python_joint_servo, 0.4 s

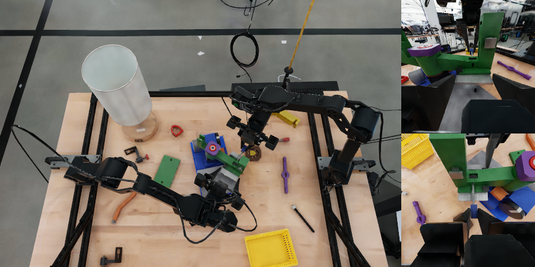R joints -28 104 73 -57 -30 -86, 87 -130 110, -42 26 -87, 52 86 1, 12. L joints -18 137 92 -6 -71 -48, -14 -69 94, 83 -49 -27, -52 -85 -3, 68. Camera -271 15 1049, 40 1 -92, 1 -100 -1
right.servo_j([-0.490, 1.808, 1.269, -0.987, -0.522, -1.509])
right.gripper.move(0.012)
left.servo_j([-0.319, 2.397, 1.599, -0.107, -1.241, -0.837])
left.gripper.move(0.068)

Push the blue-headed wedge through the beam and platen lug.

right.servo_j([-0.464, 1.808, 1.269, -0.972, -0.521, -1.480])
right.gripper.move(0.000)
left.gripper.move(0.027)
